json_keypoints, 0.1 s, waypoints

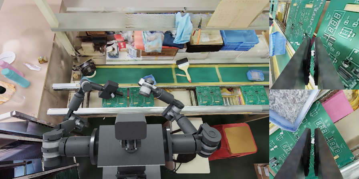R 414 -144 181, 20 -10 -97, -57 -82 -3, 3. L 393 73 151, -6 -80 -60, -36 58 -73, 3. Camera -28 -3 1302, 37 -3 -93, -2 -100 2
{"right": {"points": [389.8, -131.8, 297.6, 420.9, -134.3, 181.2, 407.5, -153.5, 180.4]}, "left": {"points": [400.8, 168.3, 223.5, 388.9, 79.3, 143.0, 397.2, 66.0, 159.9]}}

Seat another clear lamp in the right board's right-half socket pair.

{"right": {"points": [371.9, -121.0, 291.9, 399.1, -130.9, 174.9, 384.2, -145.8, 174.6]}, "left": {"points": [404.9, 159.5, 235.0, 397.3, 74.2, 150.4, 399.5, 61.3, 165.5]}}
